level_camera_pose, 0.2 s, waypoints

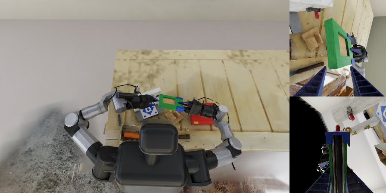R 222 1025 546, -94 -4 33, -16 91 -37, 24. L 55 961 526, 76 56 31, 54 -82 17, 48. Camera 1269, -1 86 51, 100 2 0
R555756387406496533484591463024 L514740382576556531554418517048

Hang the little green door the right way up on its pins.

R556758386413482546461582459000 L515738388579557521549420535050
